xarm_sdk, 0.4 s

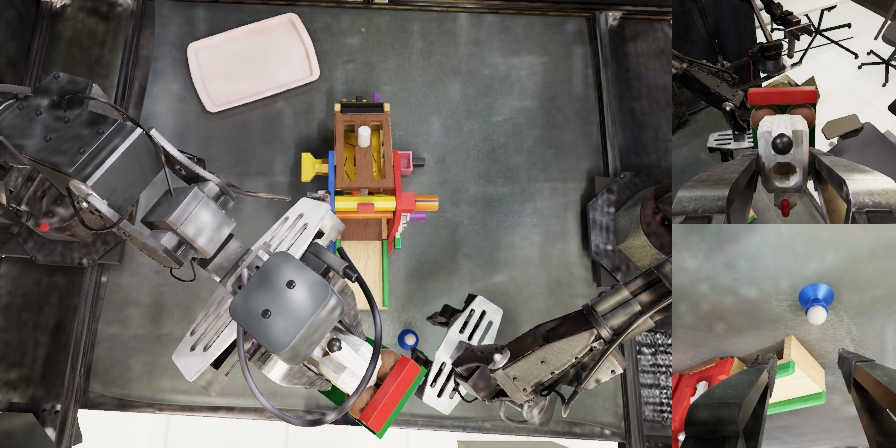R -188 -100 86, 19 25 -95, -88 47 -5, 40. L -222 26 422, -47 -61 -64, -82 58 5, 38. Camera -225 26 863, 25 2 -97, 5 -100 0
right.set_servo_cartesian([-187.9, -99.9, 86.1, -176.7, 18.0, -117.2])
right.set_gripper_position(537)
left.set_servo_cartesian([-221.7, 26.1, 422.4, 175.1, -50.3, -121.4])
left.set_gripper_position(517)

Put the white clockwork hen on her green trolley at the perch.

right.set_servo_cartesian([-196.7, -95.0, 79.2, -180.8, 15.1, -120.5])
right.set_gripper_position(545)
left.set_servo_cartesian([-199.3, 7.2, 393.7, 186.0, -44.5, -133.9])
left.set_gripper_position(0)
